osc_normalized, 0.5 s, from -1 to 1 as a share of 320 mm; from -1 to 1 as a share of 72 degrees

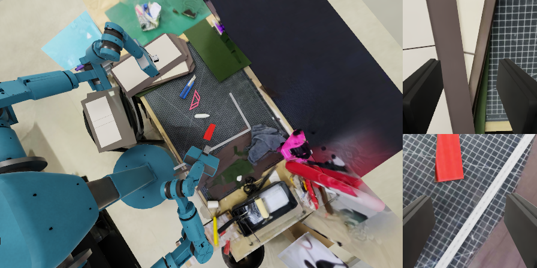R 566 -93 103, 42 23 -88, 52 -85 2, 52. L 556 401 123, 17 0 -99, -4 -100 0, 39. Camera 541 -86 878, 6 10 -99, 85 -53 0

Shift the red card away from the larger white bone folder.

[-0.094, -0.103, 0.039, 0.002, 0.013, -0.027, -0.48, 0.000, 0.000, 0.000, 0.000, 0.000, 0.000, -0.10]
